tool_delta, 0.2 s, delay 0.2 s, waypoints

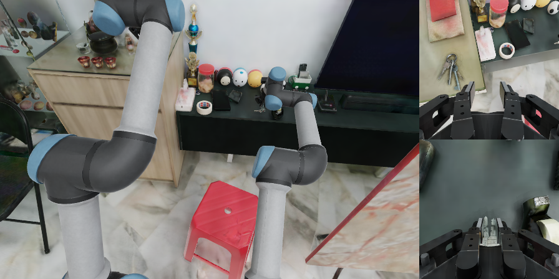R 343 767 1010, 3 92 39, 100 0 -8, 17. L -196 352 812, 13 89 44, 96 0 -29, 36. Camera 963, 2 73 68, 100 -3 0

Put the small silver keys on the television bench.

R499500503500500500483 L500499499500500500501
